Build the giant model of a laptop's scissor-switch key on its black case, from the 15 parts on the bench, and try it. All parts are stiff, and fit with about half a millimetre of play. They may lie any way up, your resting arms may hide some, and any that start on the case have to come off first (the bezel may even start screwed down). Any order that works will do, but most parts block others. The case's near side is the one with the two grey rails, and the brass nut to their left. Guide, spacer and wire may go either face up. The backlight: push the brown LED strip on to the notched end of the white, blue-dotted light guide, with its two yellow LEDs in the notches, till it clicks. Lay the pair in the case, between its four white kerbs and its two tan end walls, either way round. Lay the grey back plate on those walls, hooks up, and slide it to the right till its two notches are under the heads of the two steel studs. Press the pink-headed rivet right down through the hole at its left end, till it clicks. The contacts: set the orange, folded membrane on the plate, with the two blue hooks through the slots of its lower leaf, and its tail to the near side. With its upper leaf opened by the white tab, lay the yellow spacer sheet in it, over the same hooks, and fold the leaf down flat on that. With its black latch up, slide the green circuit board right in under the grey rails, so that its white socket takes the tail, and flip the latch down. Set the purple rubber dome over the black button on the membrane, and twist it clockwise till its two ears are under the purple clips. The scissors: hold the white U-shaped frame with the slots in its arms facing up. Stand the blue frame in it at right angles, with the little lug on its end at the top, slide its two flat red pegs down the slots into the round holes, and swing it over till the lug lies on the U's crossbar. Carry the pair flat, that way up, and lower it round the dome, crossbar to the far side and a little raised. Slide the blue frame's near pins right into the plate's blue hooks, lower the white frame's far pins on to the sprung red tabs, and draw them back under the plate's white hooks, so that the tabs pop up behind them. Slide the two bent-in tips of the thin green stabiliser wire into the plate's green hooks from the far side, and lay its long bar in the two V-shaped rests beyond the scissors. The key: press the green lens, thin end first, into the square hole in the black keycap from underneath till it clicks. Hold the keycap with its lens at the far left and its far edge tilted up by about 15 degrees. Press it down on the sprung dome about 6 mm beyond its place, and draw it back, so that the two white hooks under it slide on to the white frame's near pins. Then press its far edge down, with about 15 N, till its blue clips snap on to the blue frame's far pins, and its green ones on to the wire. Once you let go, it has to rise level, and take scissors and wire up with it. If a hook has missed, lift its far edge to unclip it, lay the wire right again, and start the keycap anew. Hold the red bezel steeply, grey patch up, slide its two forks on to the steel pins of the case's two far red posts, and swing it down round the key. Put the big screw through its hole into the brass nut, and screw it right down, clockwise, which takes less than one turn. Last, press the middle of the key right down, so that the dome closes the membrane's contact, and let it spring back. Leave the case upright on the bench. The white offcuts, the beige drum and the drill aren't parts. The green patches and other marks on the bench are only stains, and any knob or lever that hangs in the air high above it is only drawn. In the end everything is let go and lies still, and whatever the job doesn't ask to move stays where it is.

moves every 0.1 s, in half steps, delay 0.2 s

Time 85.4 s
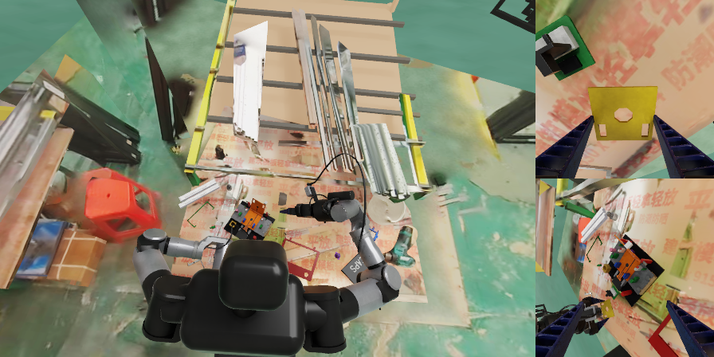C565 R525790348431568525572567516102e596744274 L457845298500600500558500419075e399751301

L500502496500500500489
L498490498
L498476498
L500478500
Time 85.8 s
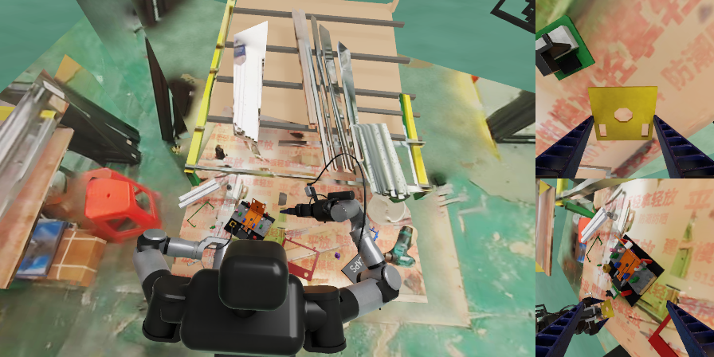C565 R525790348431568525572567516102e596744274 L457845298500600501558500419075e399751301

L502478500
L500474498
L502478500
L502488500
